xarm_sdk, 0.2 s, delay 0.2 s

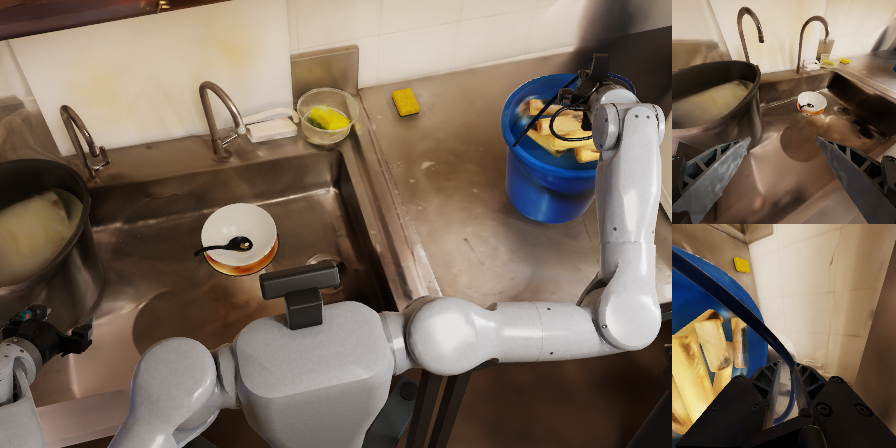R 454 -618 513, 89 -17 -42, 40 -10 91, 10. L 252 394 331, 74 -34 -59, -40 -92 2, 83. Camera -489 75 1566, 56 -13 -82, -22 -98 0
right.set_servo_cartesian([453.7, -617.9, 512.5, 114.6, -1.1, 78.6])
right.set_gripper_position(100)
left.set_servo_cartesian([251.7, 393.8, 331.4, 178.0, -54.0, -22.1])
left.set_gripper_position(850)

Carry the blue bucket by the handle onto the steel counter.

right.set_servo_cartesian([457.4, -608.8, 500.5, 115.5, 0.3, 79.7])
right.set_gripper_position(259)
